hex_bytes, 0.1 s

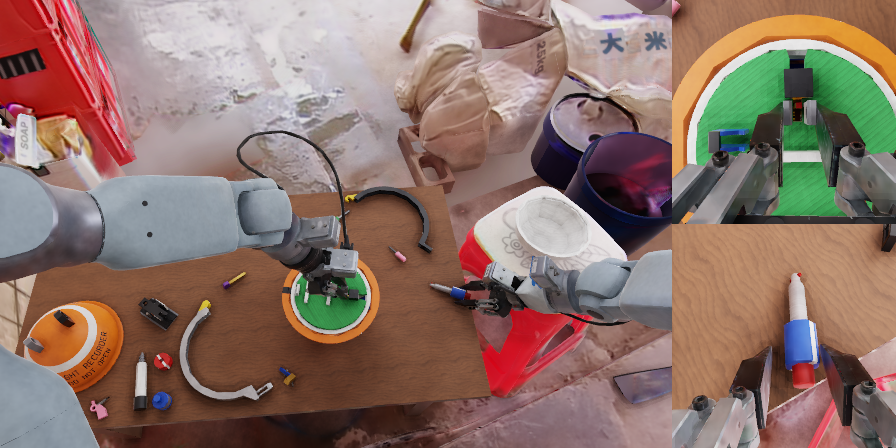R 269 917 350, -60 76 26, 38 -1 92, 34. L 15 819 320, 43 90 -5, -11 0 -99, 19. Camera 1381, 0 87 50, 100 0 0

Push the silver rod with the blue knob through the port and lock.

7FC8007F88097EF7F3FFF800800800800800800FFF
